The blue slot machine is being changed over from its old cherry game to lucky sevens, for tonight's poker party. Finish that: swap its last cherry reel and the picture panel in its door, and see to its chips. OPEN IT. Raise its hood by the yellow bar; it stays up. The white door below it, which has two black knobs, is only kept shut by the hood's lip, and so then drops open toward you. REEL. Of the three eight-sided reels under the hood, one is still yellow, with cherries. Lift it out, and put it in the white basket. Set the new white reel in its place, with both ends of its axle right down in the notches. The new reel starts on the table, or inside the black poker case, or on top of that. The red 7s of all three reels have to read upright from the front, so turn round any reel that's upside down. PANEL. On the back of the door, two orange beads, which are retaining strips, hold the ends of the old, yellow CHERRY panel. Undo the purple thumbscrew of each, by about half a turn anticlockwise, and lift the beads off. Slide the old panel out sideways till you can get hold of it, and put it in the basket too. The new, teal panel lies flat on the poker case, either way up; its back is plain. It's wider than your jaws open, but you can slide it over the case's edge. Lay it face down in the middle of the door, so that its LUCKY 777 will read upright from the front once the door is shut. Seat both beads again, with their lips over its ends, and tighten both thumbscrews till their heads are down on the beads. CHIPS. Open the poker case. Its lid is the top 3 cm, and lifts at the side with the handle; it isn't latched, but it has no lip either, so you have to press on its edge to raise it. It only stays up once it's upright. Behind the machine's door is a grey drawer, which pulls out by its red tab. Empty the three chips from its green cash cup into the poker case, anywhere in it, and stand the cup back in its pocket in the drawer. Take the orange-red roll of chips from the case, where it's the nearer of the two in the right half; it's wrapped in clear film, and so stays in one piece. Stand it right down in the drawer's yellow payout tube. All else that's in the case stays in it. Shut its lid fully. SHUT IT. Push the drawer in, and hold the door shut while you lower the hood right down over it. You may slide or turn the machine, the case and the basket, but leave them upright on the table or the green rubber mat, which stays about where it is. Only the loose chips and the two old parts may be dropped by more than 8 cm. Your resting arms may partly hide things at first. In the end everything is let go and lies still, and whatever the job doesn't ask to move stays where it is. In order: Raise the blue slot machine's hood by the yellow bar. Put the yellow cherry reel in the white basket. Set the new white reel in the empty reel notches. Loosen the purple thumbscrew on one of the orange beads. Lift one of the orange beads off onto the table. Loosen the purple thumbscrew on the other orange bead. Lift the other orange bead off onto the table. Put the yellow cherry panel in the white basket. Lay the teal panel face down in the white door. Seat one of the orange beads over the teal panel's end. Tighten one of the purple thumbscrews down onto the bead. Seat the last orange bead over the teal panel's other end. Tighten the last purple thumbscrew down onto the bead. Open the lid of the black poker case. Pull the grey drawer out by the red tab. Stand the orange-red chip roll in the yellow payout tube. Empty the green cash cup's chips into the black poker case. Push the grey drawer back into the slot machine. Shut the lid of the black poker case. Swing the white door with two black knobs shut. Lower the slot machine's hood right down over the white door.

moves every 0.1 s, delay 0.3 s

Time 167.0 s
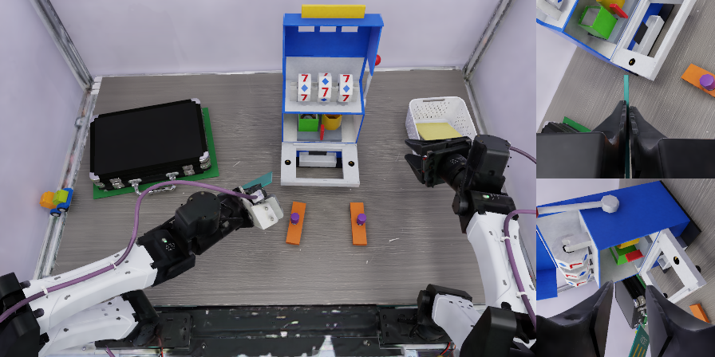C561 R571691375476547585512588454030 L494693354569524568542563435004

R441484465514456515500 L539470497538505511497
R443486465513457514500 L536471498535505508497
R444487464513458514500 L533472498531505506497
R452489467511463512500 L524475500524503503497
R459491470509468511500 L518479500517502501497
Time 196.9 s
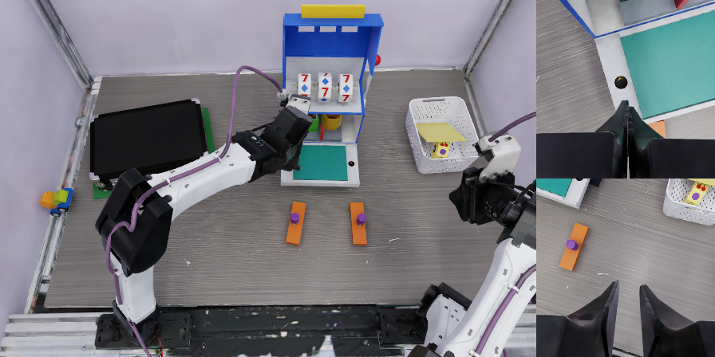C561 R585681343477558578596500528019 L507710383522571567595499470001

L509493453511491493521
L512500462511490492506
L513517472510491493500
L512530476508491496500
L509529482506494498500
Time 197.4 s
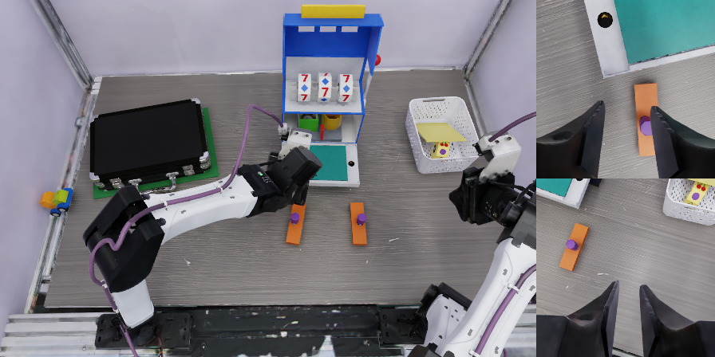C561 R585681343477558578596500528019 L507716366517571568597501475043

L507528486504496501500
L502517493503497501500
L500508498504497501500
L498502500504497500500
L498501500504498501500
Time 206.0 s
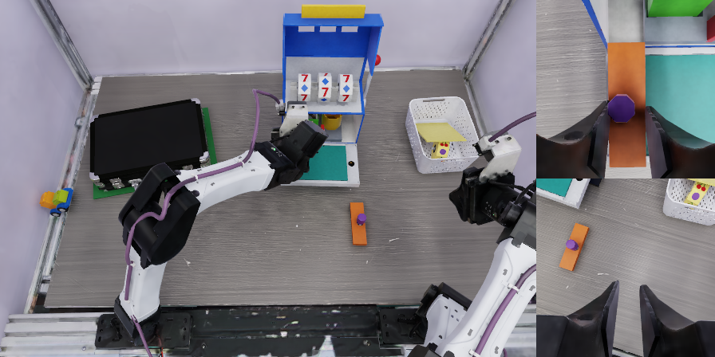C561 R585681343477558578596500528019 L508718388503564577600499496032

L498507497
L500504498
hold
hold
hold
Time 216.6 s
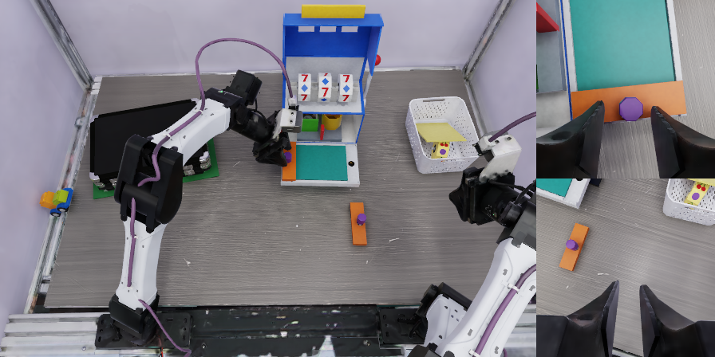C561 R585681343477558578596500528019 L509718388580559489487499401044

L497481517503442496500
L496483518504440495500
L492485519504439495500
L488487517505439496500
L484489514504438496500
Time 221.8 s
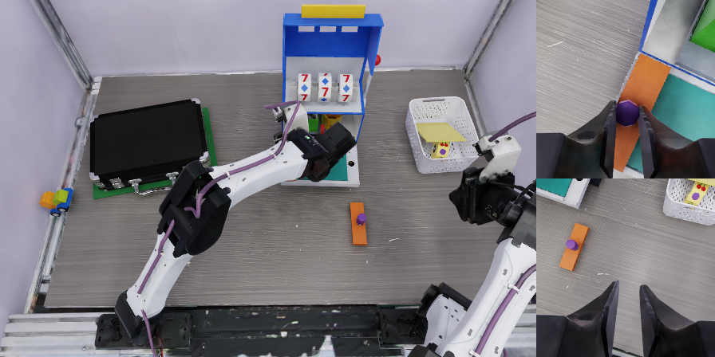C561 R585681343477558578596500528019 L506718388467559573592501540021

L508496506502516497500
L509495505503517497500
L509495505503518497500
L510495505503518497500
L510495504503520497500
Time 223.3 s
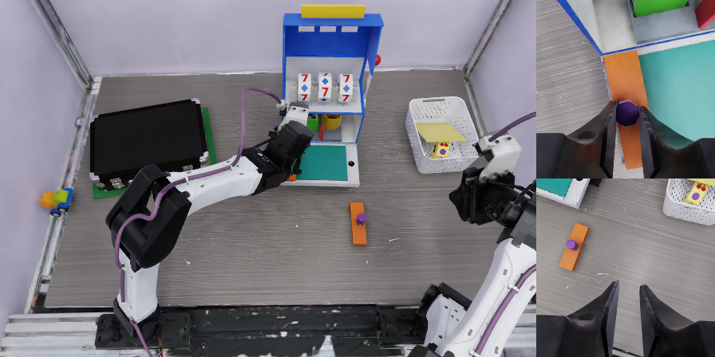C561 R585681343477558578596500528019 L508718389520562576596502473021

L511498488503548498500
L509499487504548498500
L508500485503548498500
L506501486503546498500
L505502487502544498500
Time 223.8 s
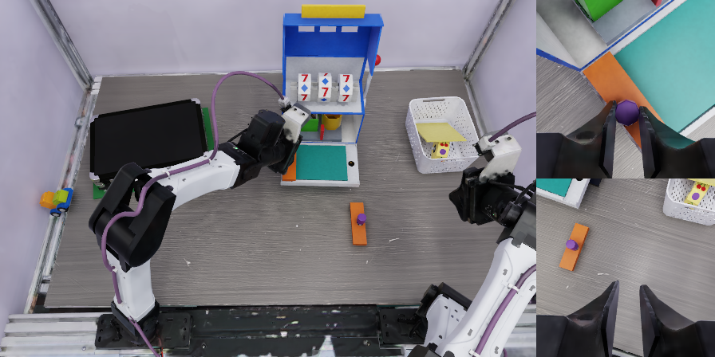C561 R585681343477558578596500528019 L509718389552562558575499433021

L505502489500539498500
L504502491500535498500
L504501496501528497500
L504500501501522497500
L504500501501516496500
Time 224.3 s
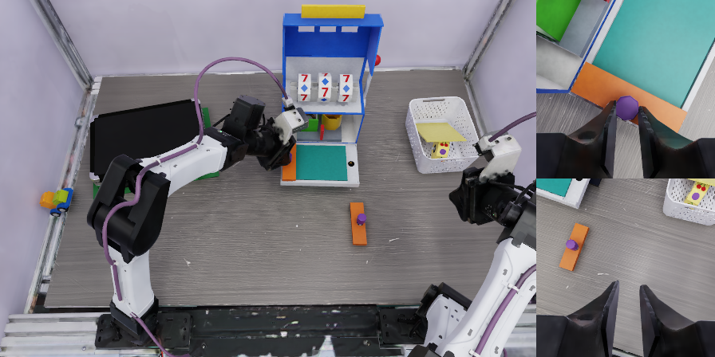C561 R585681343477558578596500528019 L508718388572562531539500408021

L505500501501511496500
L505501502502508495500
L505500502501506495500
L505500502501506495521
L505500502501506495521
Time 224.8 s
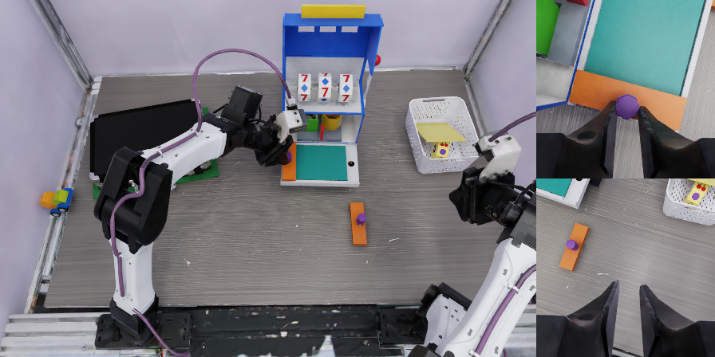C561 R585681343477558578596500528019 L508718387576563517523500403021

L505501502500504496517
L504505500499502498500
L503506499
L501503500
L501501501
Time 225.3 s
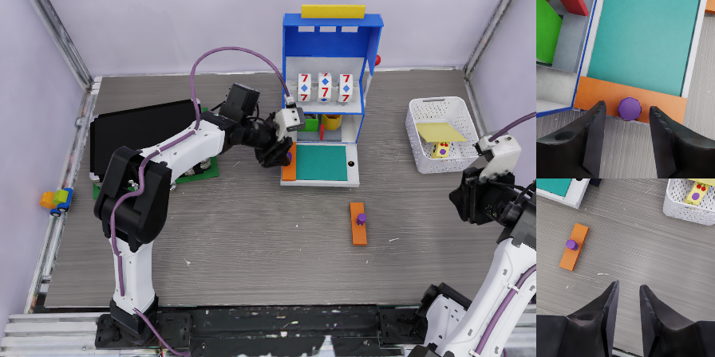C561 R585681343477558578596500528019 L509717388579559514518500402041

L499495499
L498489497498499501500
L499484498499499501500
L500480499
L499484498
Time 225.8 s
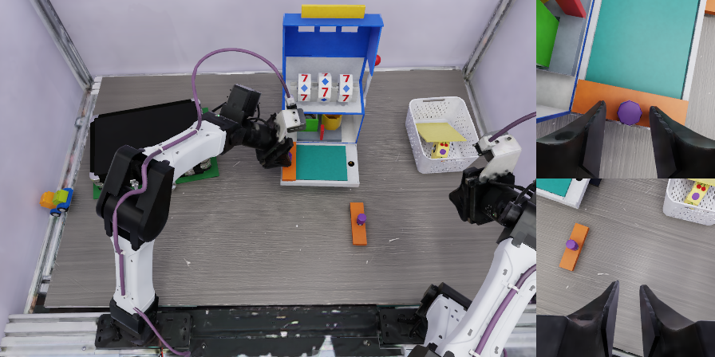C561 R585681343477558578596500528019 L510718388580559514517500401041

L498489496
L497494494
L497495494
L497494495
L497494496
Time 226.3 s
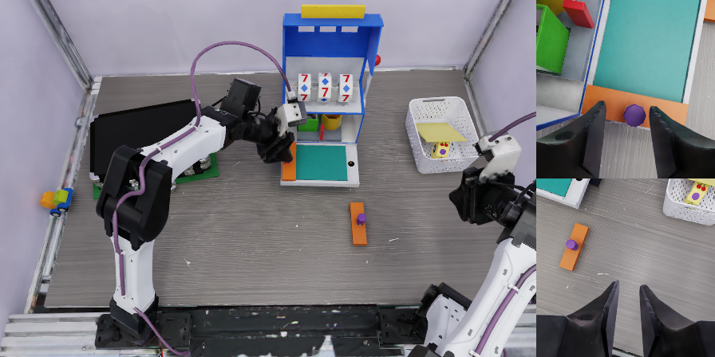C561 R585681343477558578596500528019 L510714389580558514517501401041

L498493496
L498492498
L499492500
L499492501
L499494502
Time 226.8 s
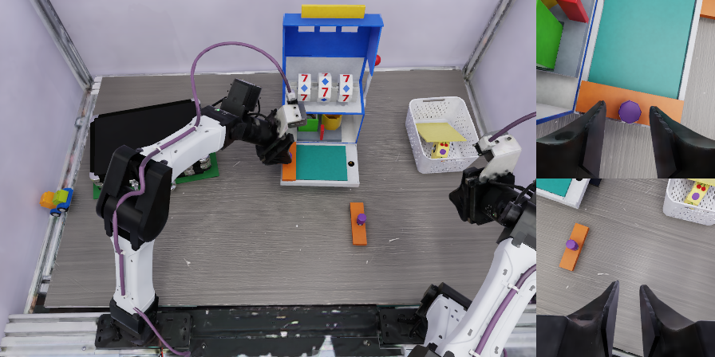C561 R585681343477558578596500528019 L510715388579560513517498401041

L499497502
L499501502
L500502501
L500503501
L500502501
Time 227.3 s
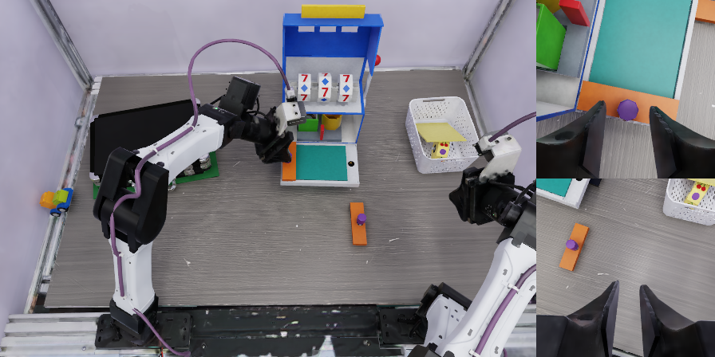C561 R585681343477558578596500528019 L510712388580559513517499402041

L499502501
hold
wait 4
R502508508501513500500 L493497497495489498513
R504517516501526501500 L484493495490477496513
R488532523503531502510 L473488486486466494528
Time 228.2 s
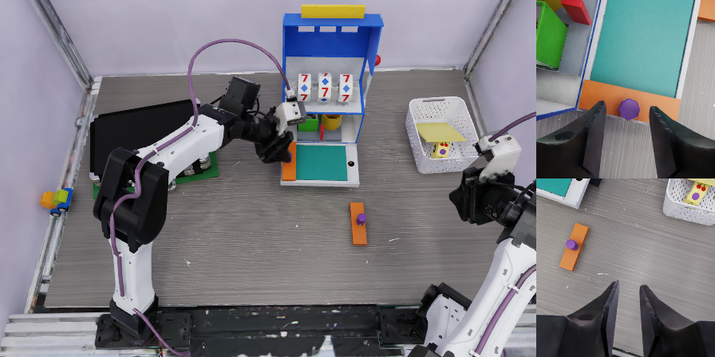C561 R585681343477558578596500528019 L509712388579559514518499402041

R478537529507534503510 L465483481484460492520
R467542532508532505514 L460482484485458490525
R463545534508531507507 L458485489485458488513
R462543533508529507511 L455495495485459487509
R459544532507526506507 L453502498485459486500
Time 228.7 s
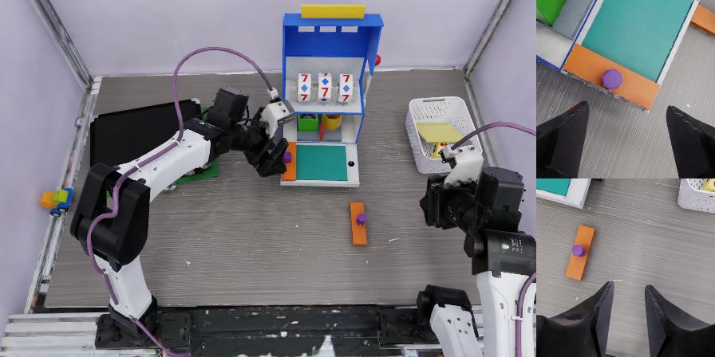C561 R576692345484560578598500520028 L503710382576560525540488409072

R464540527505522504509 L450507501485460485500
R468534523505518503500 L449507502486460484500
R478523517506513502500 L449505503487460482500
R485516512505509501500 L449505503488460482500
R493505510506507501500 L450504502490461480500
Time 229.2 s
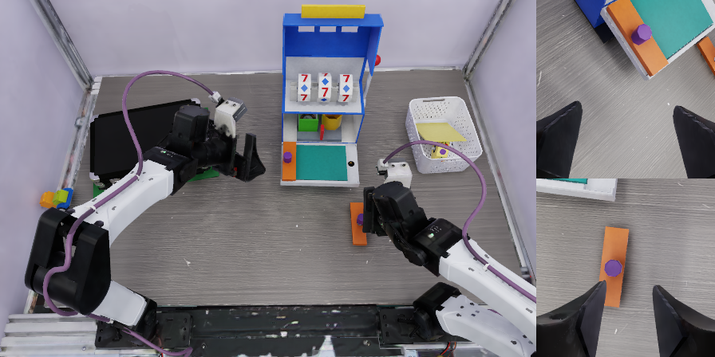C561 R554720351496568574600500506044 L484705377564556553576464446084

R499500508505506500500 L450504502492462479500
R502496506506505500500 L450505502493462478500
R503495505505505500500 L450505502495463477500
R503496504505504499500 L450505503496463476500
R504497504504504499500 L449505502497463475500
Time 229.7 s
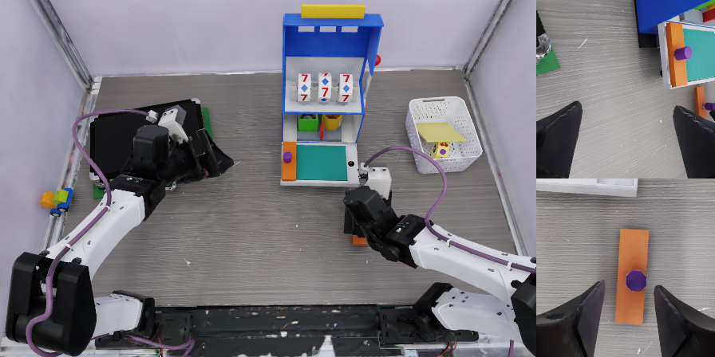C561 R548727353500568573600500500045 L464705376545552573581442491084

R504497503504503499500 L448504503499463474500
R504499502502502499500 L448502503501463474500
R503500501 L448501507504463474500
R501499500 L448500511506463473500
L450504517509465473500
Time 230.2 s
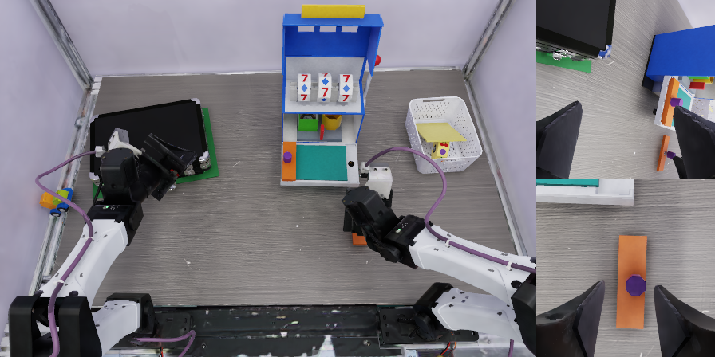C561 R548726354501566575600501498045 L447705375524546585560424524084

L452508520510465473500
L459516520509469476500
L464518519508473479500
L472517513505480486500
L479517508503485491500
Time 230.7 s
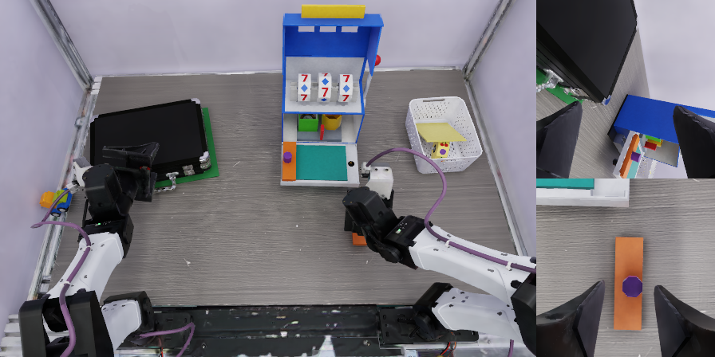C561 R549726355503565576600500496045 L428706379496538592516409538084

L486512503502490496500
L491510499501494498500
L494509498500496499500
L495510497499497500500
L495511496498497500500
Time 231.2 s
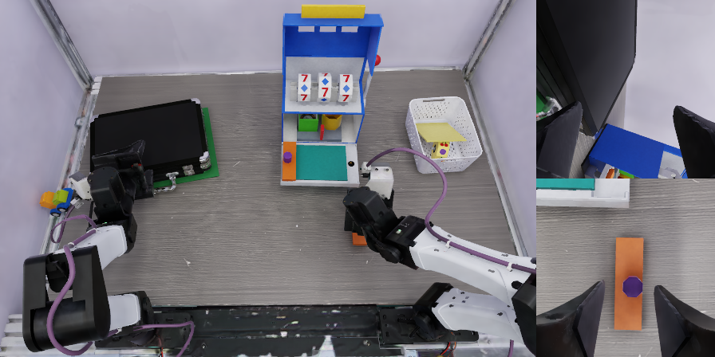C561 R549726355503565576600500496045 L421711384484537592494407536084

L495512496498497501500
L496511496498498501500
L497508497
L498503499
hold
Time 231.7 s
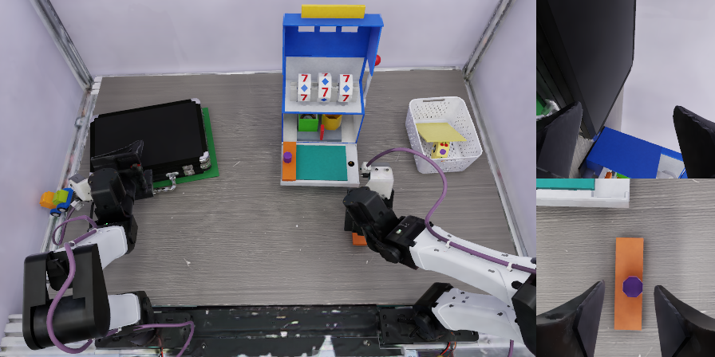C561 R549726355503565576600500496045 L420712384482536591493407536084

hold
hold
hold
hold
R496507503502500502500
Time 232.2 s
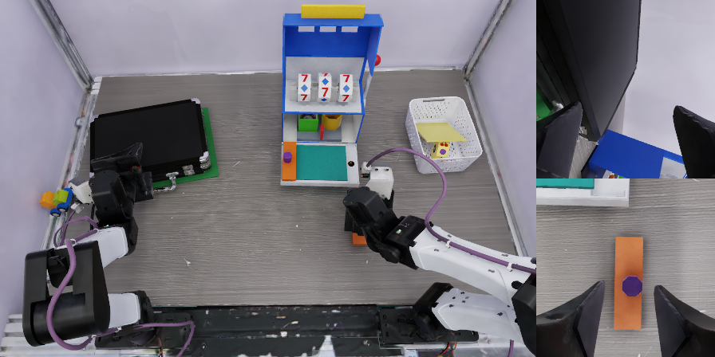C561 R549726354503565576600500497045 L420713383481537591492407536084

R493514506504500503500
R493522505504500503500
R494525505503500502500
R495521504502500501500
R497518503502500501500
R497510503
R497505503
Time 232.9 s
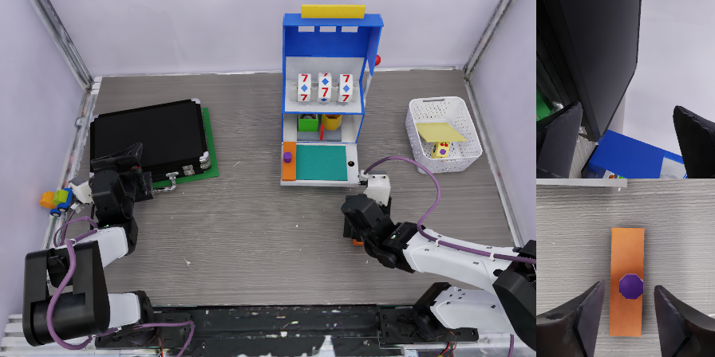C561 R550734354503566575600499497045 L420713383481537591492407536084

R496499504503500502500
R496499504
R497500502
R498500502
R498501501
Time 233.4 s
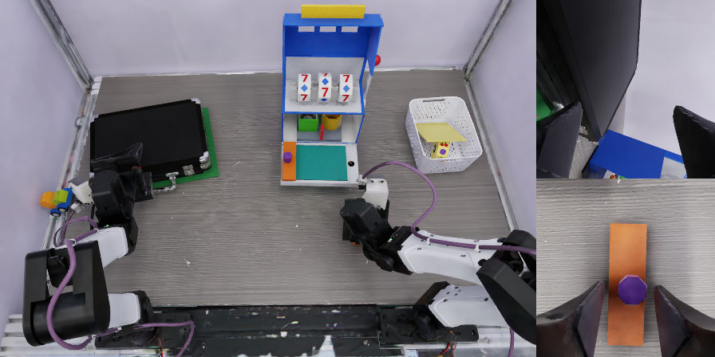C561 R549737354503566575600499497045 L420713383481537591493407536084

hold
hold
hold
R502499501
R502499500
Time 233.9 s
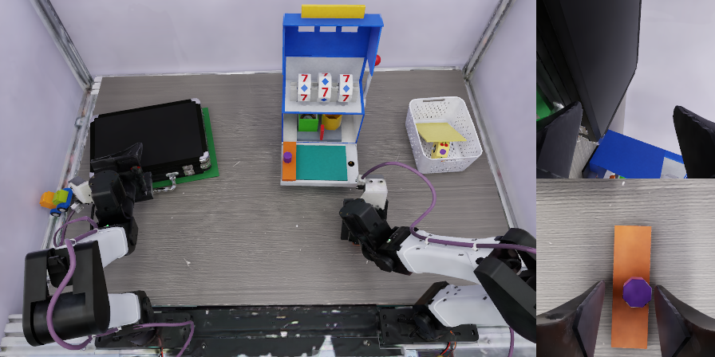C561 R548738354502565576600500498045 L420713383481537591493407536084

hold
R502499500
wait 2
R501500500500500499492
R501500500500500500492
R501500500500500500484
R501500500500500500484
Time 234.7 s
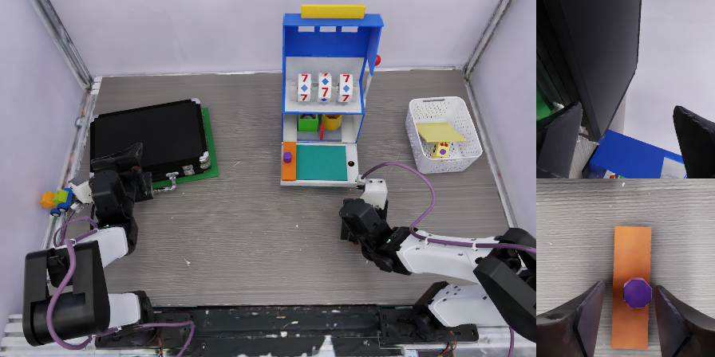C561 R549737354502565576600500497044 L420713383481537591493407536084

R500500500500500500484
R500500500500500500484
R500499500500500500492
R500500500500500500492
R503495497498500498492
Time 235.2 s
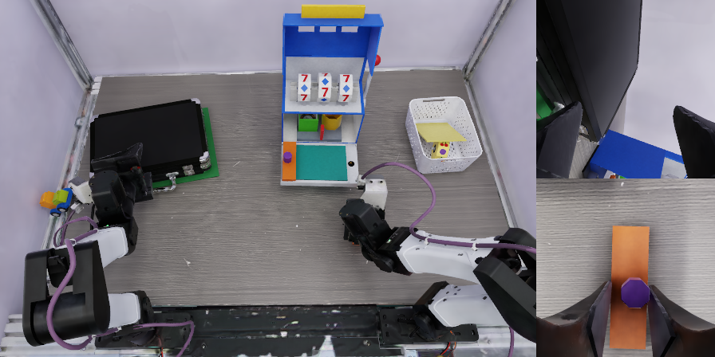C561 R549738354502565576600500497032 L420714383481537591493407536084

R507491493495500496490
R507481492495500496490
R505471495496500497490
R500457500
R498450502
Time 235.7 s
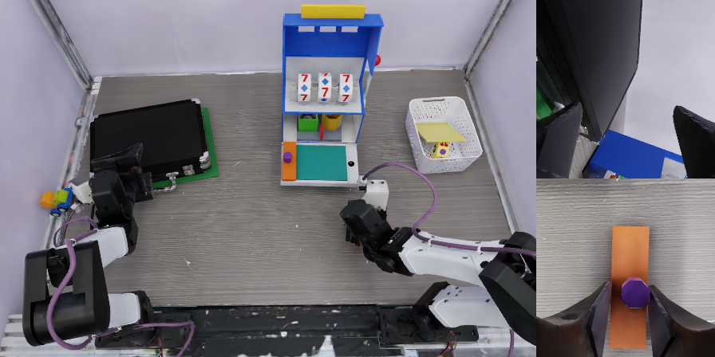C561 R550737352503566575600498497032 L420714383481537591493407536084

R496451505500499500490
R495456508501499501490
R494466516501498501490
R489471525
R485474544501498501490
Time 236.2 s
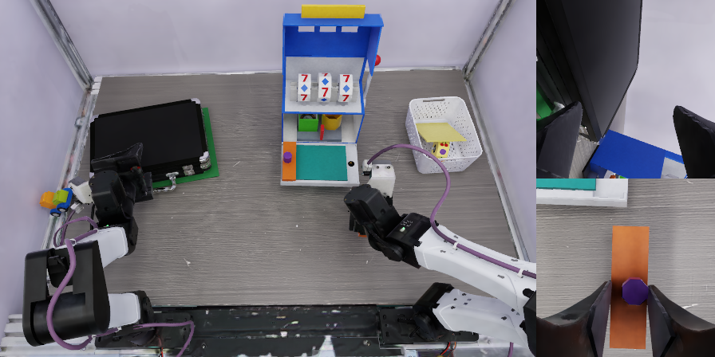C561 R549721354503566575600499497032 L420714383481537591493407536084

R481478558501497502490
R481483564502497503490
R480484566504497504490
R483488560505496505490
R486493556505496505490
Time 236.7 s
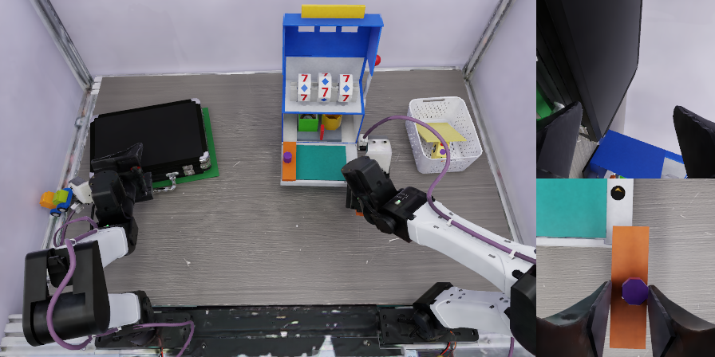C561 R548714365506567574600496495032 L420714383481537591493407536084

R491496545504497504490
R493496537503498504490
R491491527504498504490
R491488521505498504490
R491487516505498504490
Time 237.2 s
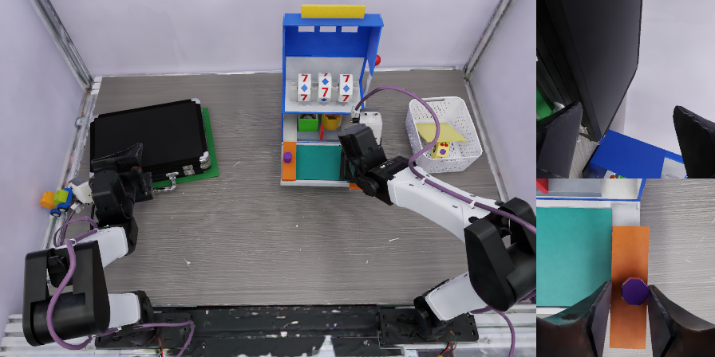C561 R547716381507568573600496494032 L420714383481537591493407536084

R491487515505498504490
R491488514504498504490
R491488514504498504490
R492489513504498503490
R495493509503498502490
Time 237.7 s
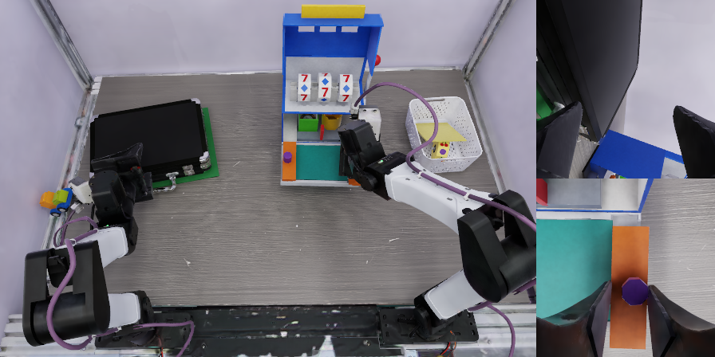C561 R546717384507568573600496494032 L420714383481537591493407536084

R498497504
hold
hold
hold
hold
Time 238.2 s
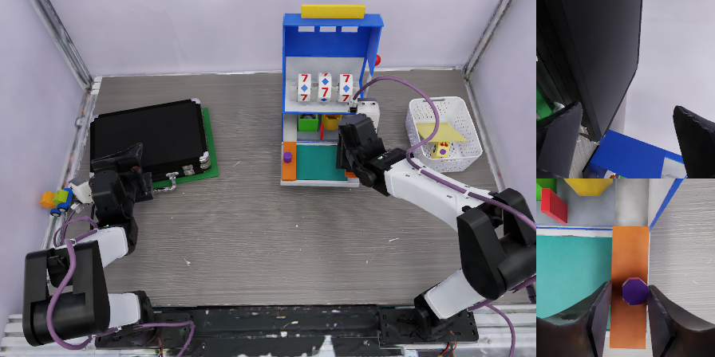C561 R544714388503565576600500496032 L420714383481537591493407536084

R500504501501501501490
R500508502
R501512500
R502517497
R504516494
R504516492497501499490
R504513493497501499490
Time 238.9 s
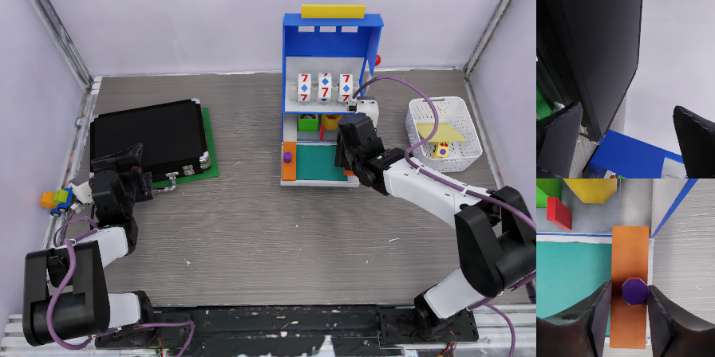C561 R543714389502563578600501497032 L420714383481537591493407536084

R504512493497501499490
R504511493497501499490
R504511493
R504510493
R504508494
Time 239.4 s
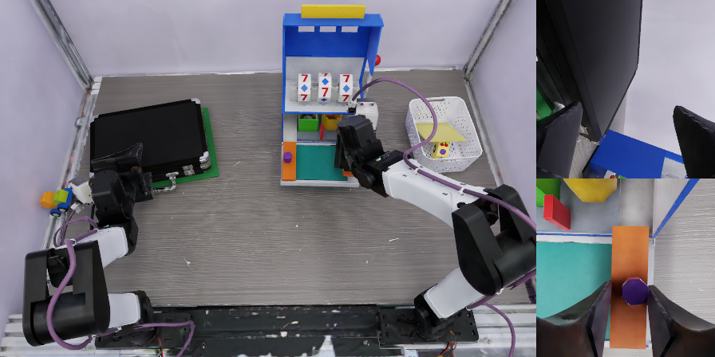C561 R543715389502563578600501497032 L420714383481537591493407536084

R502504497
R501501499
hold
hold
hold
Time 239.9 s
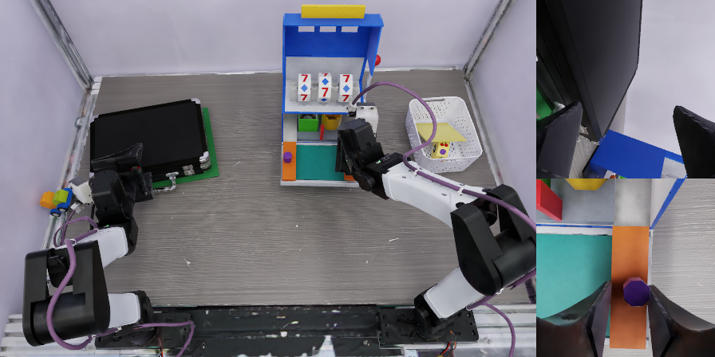C561 R544718388503564576600500497032 L420714383481537591493407536084

R501501499500500500514
R501501499500500500511
R501501499500500500509
hold
hold
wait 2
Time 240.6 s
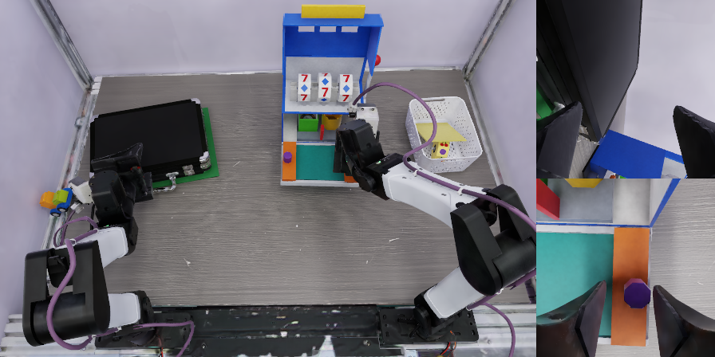C561 R544718387503565576600500496043 L420714383481537591493407536084

hold
R499498501
R499498501
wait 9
R499491502503497500500
R498483504506495500500
R493481503507484500500
R489482501507473500500
R487491496505460499500
R485499492503450498500
R485503489502445497500
R484504487502443497500
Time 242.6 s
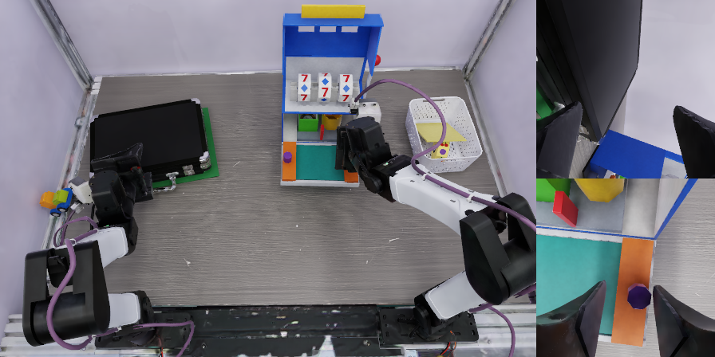C561 R544713388492560580600502508043 L420714383481537591493407536084

R484504484502443498500
R485507481501443499500
R486508480500443500500
R487506480500443501500
R488503479499444502500
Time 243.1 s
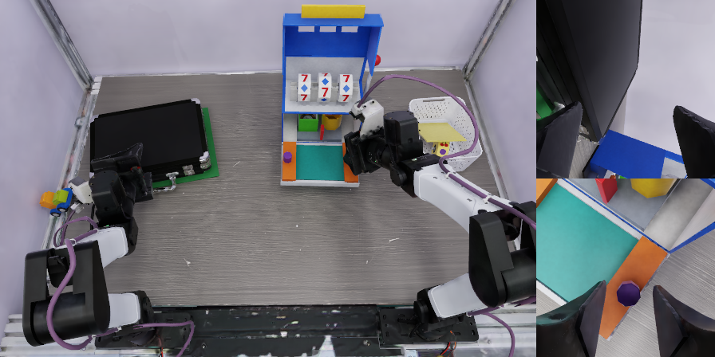C561 R544714386454560566582500557043 L420714383481537591493407536084

R488502477499445503500
R490501478498451503500
R491502477496457504500
R492501483495468504500
R493499489495478505500
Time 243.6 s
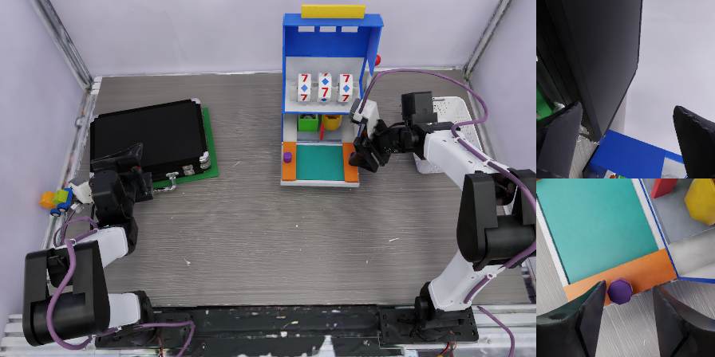C561 R545715387428562531537497593043 L420714383481537591493407536084

R493498488495486505500
R493497487495491506500
R494497488495494506500
R494497489495496506500
R494497491495497506500
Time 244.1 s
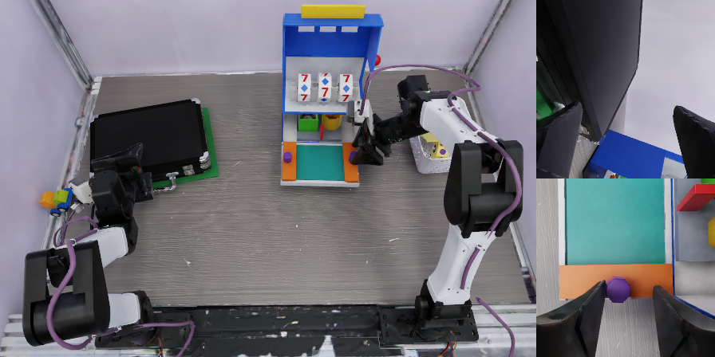C561 R545716387423563508508496600043 L420714383481537591493407536084

R493497491495497506500
R494497492495498505500
R495498493496499504500
R497498495498500503500
R498499498
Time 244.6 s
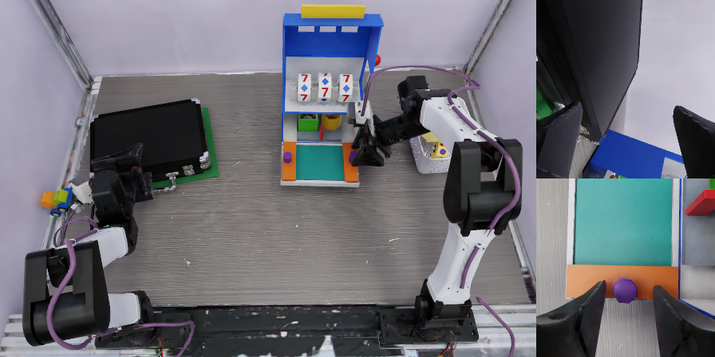C561 R544716385421562505504498600043 L420714383481537591493407536084

hold
hold
hold
hold
R501501500500500499494
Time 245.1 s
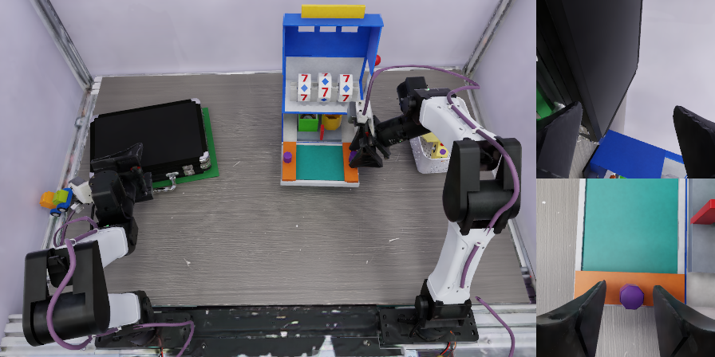C561 R543715384419559503504501600043 L420714383481537591493407536084

R501501500500500499494
R501501500500500499488
R501501500500500499488
R501501499500500499488
R501501500500500499488
R501501500500500499488
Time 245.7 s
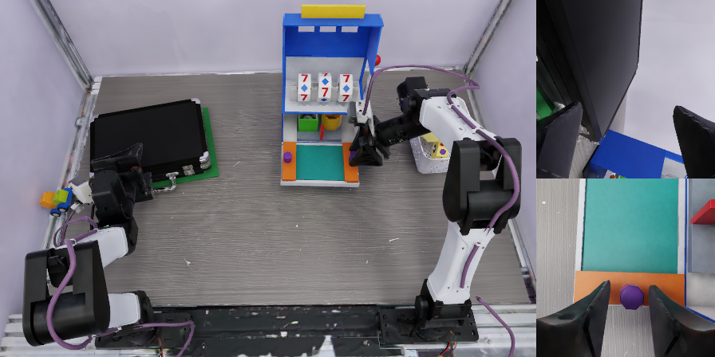C561 R543715384419559503504501600032 L420714383481537591493407536084

R501501499500500499488
R501501500500500499489
R501501500500500499494
R501501500500500499494
R501500504500506500494
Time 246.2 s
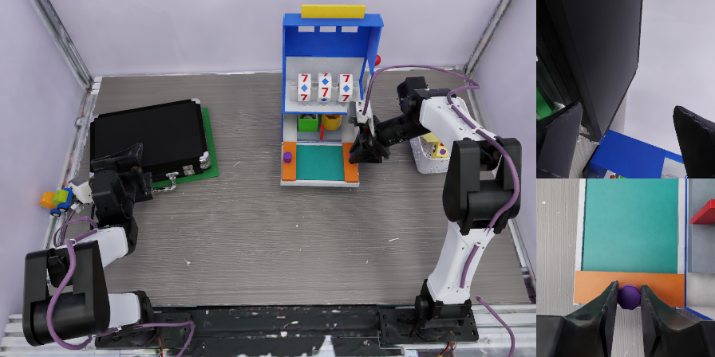C561 R543715384419559503504501600020 L420714383481537591493407536084

R501500508500512500504
R500500508500515500500
R500499508500516499500
R500499508500516499500
R500499508500516498500
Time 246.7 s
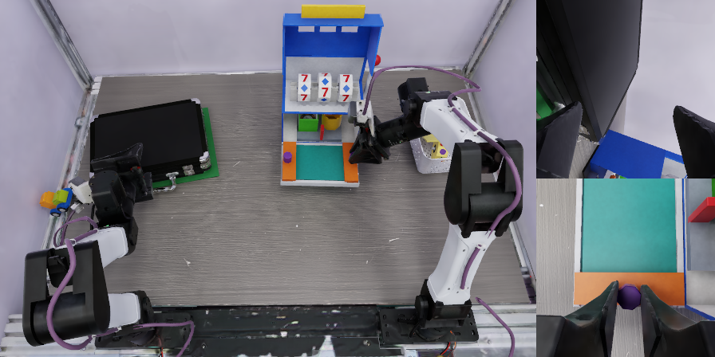C561 R543715384419558506508501600020 L420714383481537591493407536084

R501499509501516498500
R502499509501517498500
R502499509501518498500
R502498509501519498500
R502498509501520498500
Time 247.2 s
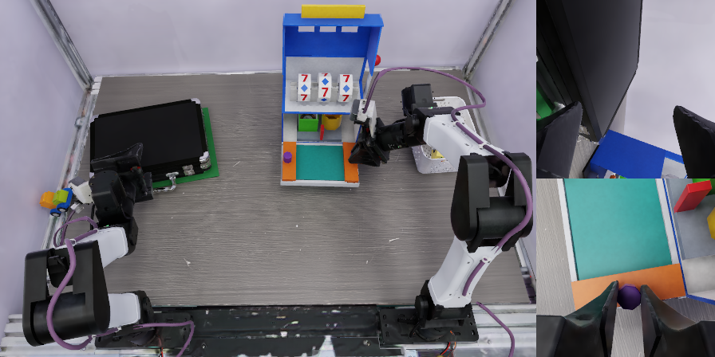C561 R543715385421557520525502597020 L420714383481537591493407536084

R503498510500521498500
R504498510500524498500
R505497510500526498500
R506497511501529498500
R508497511501532499500
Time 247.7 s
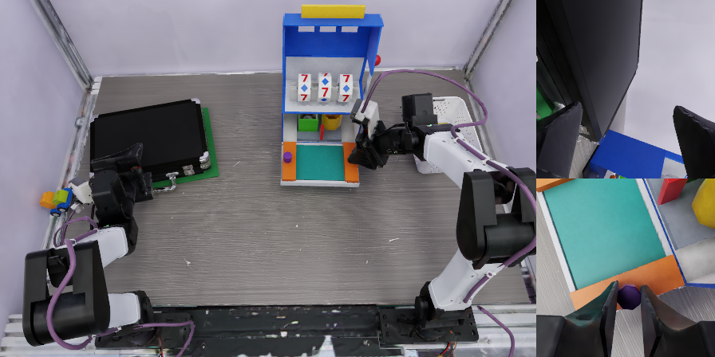C561 R543715386426558535544502590020 L420714383481537591493407536084

R510497512500537500500
R512497511500541500500
R513498510500545500500
R515498508501547500500
R516499506501548500500
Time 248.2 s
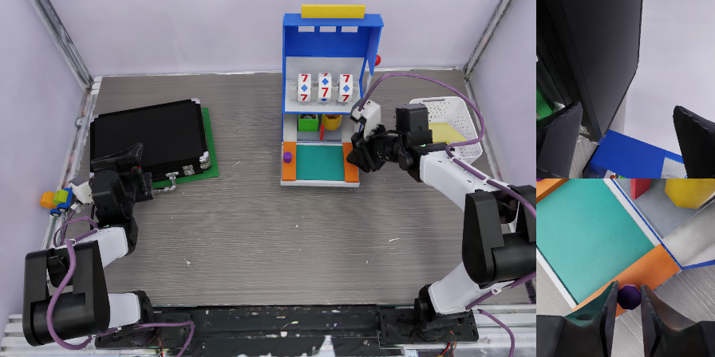C561 R544715387440559554568502573020 L420714383481537591493407536084

R517499504501548501500
R517500502501548501500
R517501499501547500500
R516501498501546500500
R515502496501544499500
